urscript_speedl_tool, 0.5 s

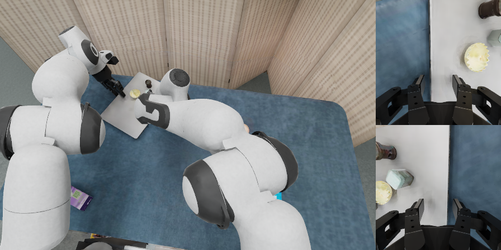R -140 863 509, -35 91 21, 78 41 -47, 46. L -323 869 585, 34 92 -21, 79 -40 -47, 44. Camera 897, 0 90 44, 100 0 0

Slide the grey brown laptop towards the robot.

speedl(in_tool([-0.007, -0.040, 0.015, 0.00, 0.00, 0.00]), a=5) # right
rq_move(117) # right
speedl(in_tool([0.008, 0.041, 0.013, 0.00, 0.00, 0.00]), a=5) # left
rq_move(122) # left
